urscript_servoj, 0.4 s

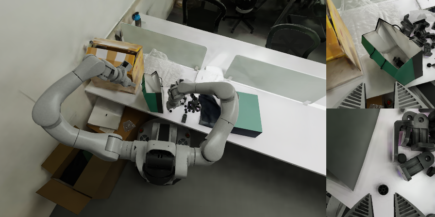R joints 30 -25 -131 -107 159 -27 -43, 463 -41 76, 17 6 -98, 37 -93 0, 34. L joints -94 57 157 -116 -136 65 12, 463 238 388, 42 -18 -89, -49 -87 -6, 45. Camera -178 -13 1317, 45 3 -89, 9 -100 2
servoj([0.5190, -0.4379, -2.2880, -1.8697, 2.7750, -0.4702, -0.7557]) # right
rq_move(183) # right
servoj([-1.6367, 0.9947, 2.7322, -2.0290, -2.3700, 1.1270, 0.2115]) # left
rq_move(160) # left

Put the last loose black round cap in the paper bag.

servoj([0.4728, -0.4199, -2.2981, -1.8444, 2.7431, -0.4474, -0.7384]) # right
rq_move(181) # right
rq_move(158) # left
